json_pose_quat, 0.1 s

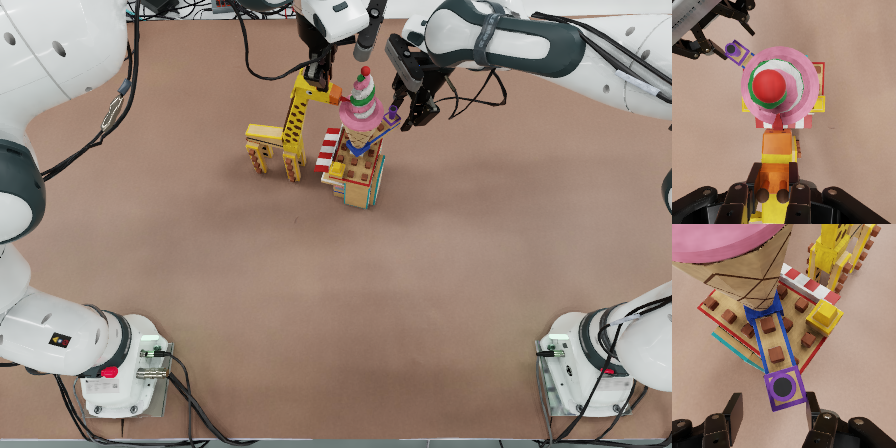R 472 -111 223, -19 35 -92, 92 38 -5, 57. L 436 53 399, 0 0 -100, -96 27 0, 26. Camera -89 23 1038, 35 1 -94, 0 -100 -1
{"right": {"position": [0.472, -0.111, 0.223], "rotation": [0.182, -0.549, -0.810, -0.092], "gripper": 0.057}, "left": {"position": [0.436, 0.053, 0.399], "rotation": [0.001, -0.603, 0.798, 0.003], "gripper": 0.026}}

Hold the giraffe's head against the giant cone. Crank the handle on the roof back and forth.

{"right": {"position": [0.447, -0.114, 0.221], "rotation": [0.179, -0.605, -0.766, -0.121], "gripper": 0.056}, "left": {"rotation": [0.000, -0.604, 0.797, 0.003], "gripper": 0.000}}
